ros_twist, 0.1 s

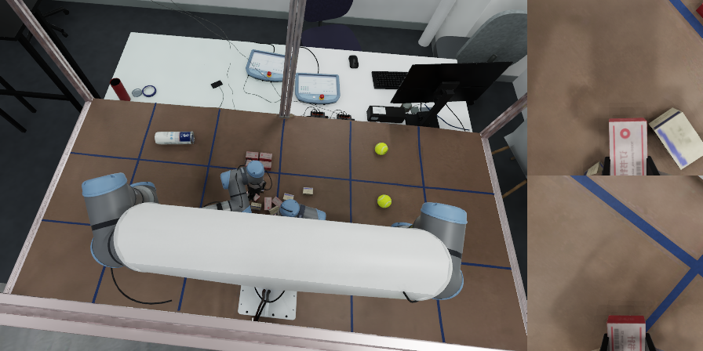R 315 -30 45, 11 10 -99, -60 80 1, 38. L 437 111 41, -3 2 -100, 75 -66 -4, 38. Camera -162 29 1573, 43 3 -90, 9 -100 1

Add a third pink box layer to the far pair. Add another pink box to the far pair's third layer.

right_twist: {linear: {x: -0.001, y: 0.000, z: 0.026}, angular: {x: 0.00, y: 0.00, z: 0.00}}
right_gripper: {position: 0.000}
left_twist: {linear: {x: 0.000, y: 0.002, z: 0.023}, angular: {x: 0.00, y: 0.00, z: 0.00}}
left_gripper: {position: 0.000}
